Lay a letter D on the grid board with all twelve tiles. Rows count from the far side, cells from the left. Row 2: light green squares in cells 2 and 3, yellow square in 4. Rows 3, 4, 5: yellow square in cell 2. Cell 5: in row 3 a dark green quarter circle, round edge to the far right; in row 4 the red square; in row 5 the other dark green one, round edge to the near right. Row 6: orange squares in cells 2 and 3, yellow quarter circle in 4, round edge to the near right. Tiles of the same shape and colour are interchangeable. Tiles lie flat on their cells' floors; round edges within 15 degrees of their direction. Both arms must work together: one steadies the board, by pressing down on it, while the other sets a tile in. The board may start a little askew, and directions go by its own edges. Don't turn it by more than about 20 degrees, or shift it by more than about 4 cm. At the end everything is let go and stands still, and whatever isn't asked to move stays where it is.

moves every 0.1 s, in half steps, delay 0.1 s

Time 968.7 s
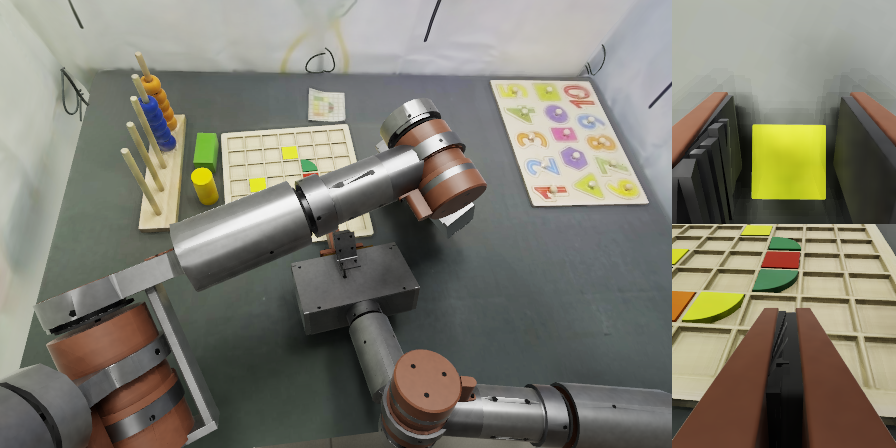C562 R506636316478537590597499524000e598595252 L547640330537590524557499418025e457582268

L500500500500500500495
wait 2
L500482500500500500506
L500464500
L490462503500484500500
L481464506500468500500
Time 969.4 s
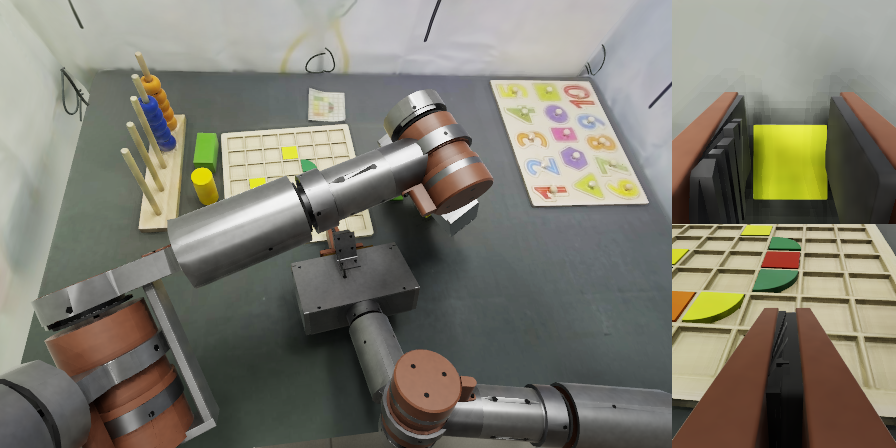C562 R506636316478537590597499524000e598595252 L546635330535590526561499421025e456582269

L488482504500482500500
L499496502
hold
hold
hold
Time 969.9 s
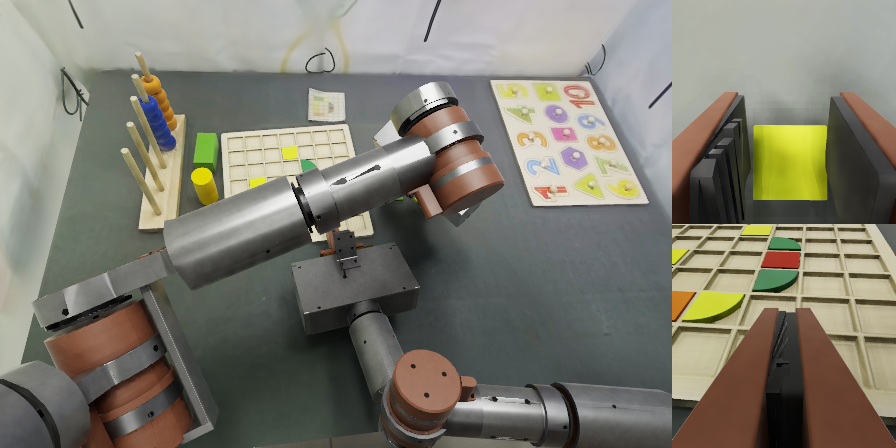C562 R506636316478537590597499524000e598595252 L544632330532590529567500426025e455583269

L485502506500494500500e492506497
L447508520498476499500e476516496
L398516537496456501500e456524493
L356520550495442502500e442530491
L325518554497430503500e431532485
L310514549499424502500e426534481
